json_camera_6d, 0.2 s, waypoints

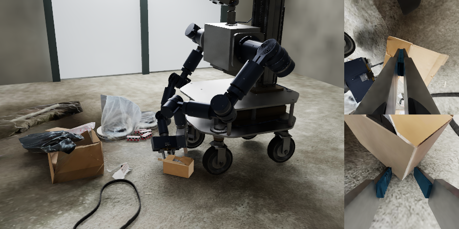R -14 273 1937, 18 87 -45, -94 2 -34, 40. L 70 188 1784, 16 82 54, -9 56 -82, 0. Camera 944, 0 -94 -34
{"right": {"position": [-0.014, 0.273, 1.937], "rotation": [0.294, -0.485, -0.824, -0.938, 0.018, -0.345], "gripper": 0.040}, "left": {"position": [0.070, 0.188, 1.784], "rotation": [0.983, -0.080, -0.163, -0.091, 0.561, -0.823], "gripper": 0.000}}

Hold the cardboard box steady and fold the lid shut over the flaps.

{"right": {"position": [-0.014, 0.273, 1.937], "rotation": [0.288, -0.488, -0.824, -0.940, 0.020, -0.341], "gripper": 0.029}, "left": {"position": [0.070, 0.188, 1.784], "rotation": [0.983, -0.073, -0.168, -0.098, 0.563, -0.820], "gripper": 0.000}}
